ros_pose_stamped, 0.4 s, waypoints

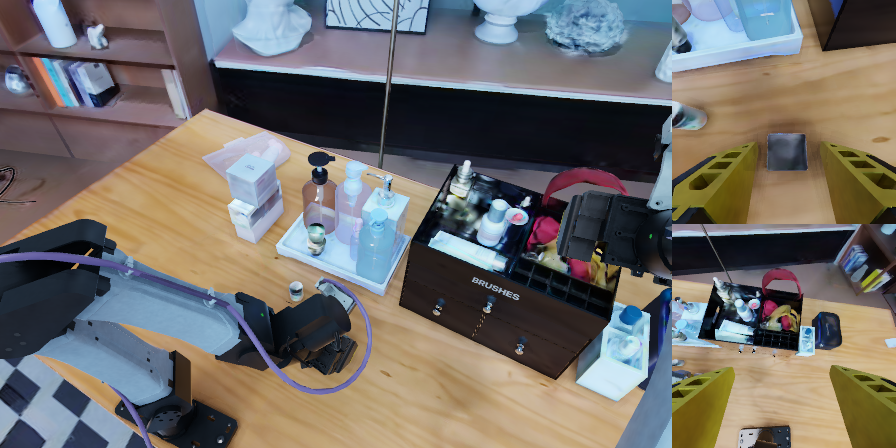R 260 -272 391, 70 -5 -71, 0 -100 7, 93. L 224 52 30, 64 -16 -75, -24 -97 1, 59. Camera -110 -101 705, 63 27 -72, 40 -92 0
right_pose: {position: {x: 0.2600, y: -0.2723, z: 0.3909}, orientation: {x: 0.925, y: 0.015, z: 0.378, w: 0.034}}
right_gripper: {position: 0.0929}
left_pose: {position: {x: 0.2236, y: 0.0518, z: 0.0296}, orientation: {x: 0.930, y: -0.111, z: 0.348, w: 0.046}}
left_gripper: {position: 0.0590}

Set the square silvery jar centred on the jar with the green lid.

right_pose: {position: {x: 0.2598, y: -0.2721, z: 0.3907}, orientation: {x: 0.925, y: 0.015, z: 0.378, w: 0.033}}
right_gripper: {position: 0.0930}
left_pose: {position: {x: 0.2232, y: 0.0529, z: 0.0258}, orientation: {x: 0.932, y: -0.109, z: 0.343, w: 0.040}}
left_gripper: {position: 0.0486}
